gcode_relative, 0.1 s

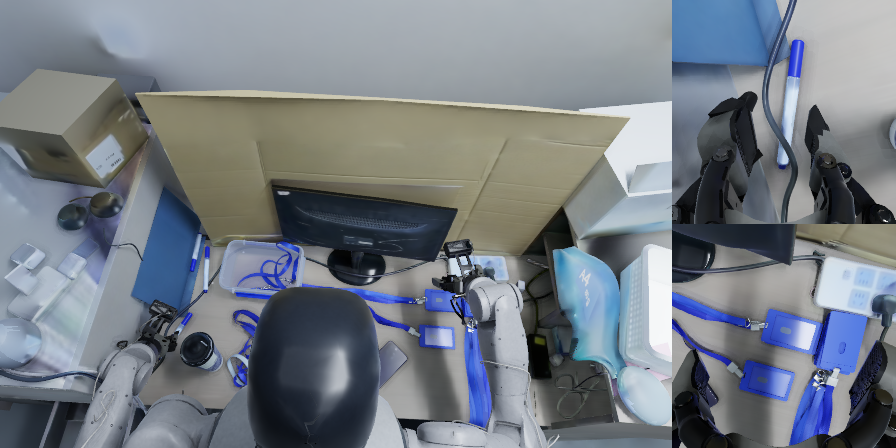R 464 -350 212, 57 15 -81, 26 -96 1, 121. L 280 462 90, 60 1 -80, -28 -93 -23, 36. Camera 2 -38 1338, 47 3 -88, 7 -100 1

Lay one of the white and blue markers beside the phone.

T2 G91 G1 X-0.6 Y0.9 Z0.6 A0.0 B0.0 C0.0 S34.9
